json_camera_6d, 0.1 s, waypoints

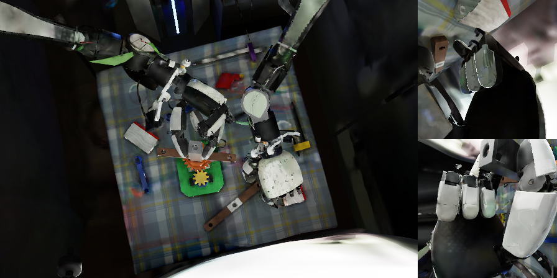R -28 28 960, -6 86 50, -100 -9 4, 24, tips 39 99 71, 40 48 77, 22 77 8, 37 76 -6, 51 75 -20. L 117 116 1088, -55 58 60, 62 76 -16, 33, tips 45 -98 68, 42 -39 70, 27 -70 9, 41 -69 -5, 55 -66 -17. Camera 1104, 0 -20 -98
{"right": {"position": [-0.028, 0.028, 0.960], "rotation": [-0.077, 0.497, -0.864, -0.995, -0.092, 0.036], "gripper": 0.024, "thumb": [0.039, 0.099, 0.071], "index": [0.040, 0.048, 0.077], "middle": [0.022, 0.077, 0.008], "ring": [0.037, 0.076, -0.006], "little": [0.051, 0.075, -0.020]}, "left": {"position": [0.117, 0.116, 1.088], "rotation": [0.554, -0.285, 0.782, 0.623, 0.765, -0.163], "gripper": 0.033, "thumb": [0.045, -0.098, 0.068], "index": [0.042, -0.039, 0.070], "middle": [0.027, -0.070, 0.009], "ring": [0.041, -0.069, -0.005], "little": [0.055, -0.066, -0.017]}}

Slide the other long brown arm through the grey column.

{"right": {"position": [-0.030, 0.030, 0.959], "rotation": [-0.091, 0.488, -0.868, -0.993, -0.106, 0.044], "gripper": 0.009, "thumb": [0.039, 0.100, 0.071], "index": [0.040, 0.048, 0.077], "middle": [0.022, 0.077, 0.008], "ring": [0.037, 0.076, -0.006], "little": [0.051, 0.075, -0.020]}, "left": {"position": [0.117, 0.116, 1.088], "rotation": [0.556, -0.285, 0.781, 0.619, 0.768, -0.161], "gripper": 0.030, "thumb": [0.045, -0.098, 0.068], "index": [0.042, -0.039, 0.070], "middle": [0.027, -0.070, 0.009], "ring": [0.041, -0.069, -0.005], "little": [0.055, -0.066, -0.017]}}
